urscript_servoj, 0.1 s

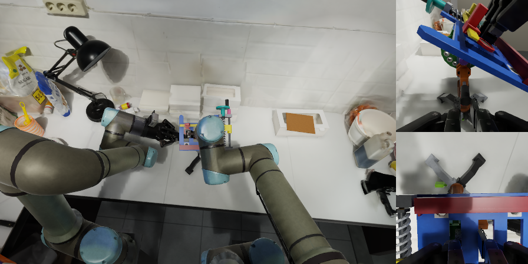R joints 104 -106 128 -142 -92 8, 423 -37 258, 49 9 -87, -10 99 4, 24. L joints 75 -78 132 -177 -144 -127, 448 57 193, 9 -86 -50, -100 -10 0, 16. Camera -96 -38 1053, 56 2 -83, 6 -100 2
servoj([1.8088, -1.8569, 2.2268, -2.4726, -1.6117, 0.1452]) # right
rq_move(184) # right
servoj([1.3024, -1.3603, 2.2977, -3.0848, -2.5094, -2.2189]) # left
rq_move(208) # left

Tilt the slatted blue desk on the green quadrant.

servoj([1.8154, -1.8716, 2.2724, -2.5587, -1.6219, 0.1455]) # right
rq_move(254) # right
rq_move(255) # left
